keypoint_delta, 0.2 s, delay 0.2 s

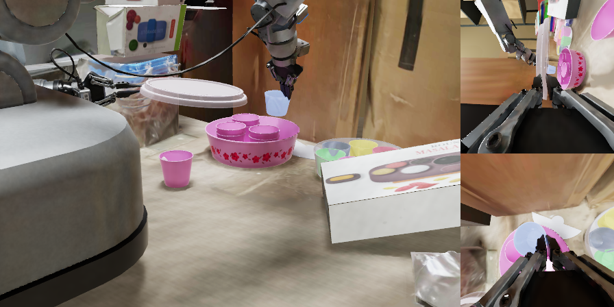R 153 291 1293, 17 84 51, 76 22 -62, 5. L -219 244 1171, 99 -5 11, 5 100 0, 9. Camera 451, 0 33 94, 100 0 0

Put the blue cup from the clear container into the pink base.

R499554498504501495497499500 L500500500499491500500510500
